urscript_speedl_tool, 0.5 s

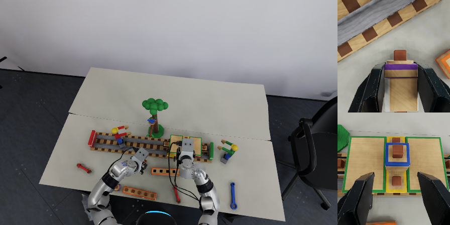R 92 943 337, 7 68 73, 100 1 -10, 48. L -113 1048 298, 31 87 39, 80 -2 -60, 31. Camera 1073, 1 87 49, 100 -1 0

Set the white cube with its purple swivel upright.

speedl(in_tool([-0.079, -0.013, -0.053, 0.40, 0.55, 0.04]), a=5) # right
rq_move(96) # right
speedl(in_tool([0.055, 0.033, -0.075, -0.17, 0.29, -0.28]), a=5) # left
rq_move(255) # left
